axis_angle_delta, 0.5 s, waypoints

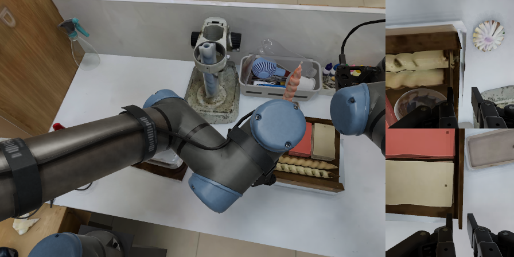R 434 -294 129, -4 8 -100, 100 -1 -4, 19. L 345 -65 127, 29 4 -95, 7 100 6, 23. Camera 74 -14 753, 42 16 -89, 17 -98 -9

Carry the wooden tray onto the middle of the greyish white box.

right position: 0.2 -4.0 6.1; rotation: 0.15 -0.97 -0.17 0.5; gripper: 6.1
left position: -3.0 2.6 5.9; rotation: -0.97 -0.25 -0.07 0.3; gripper: 6.4
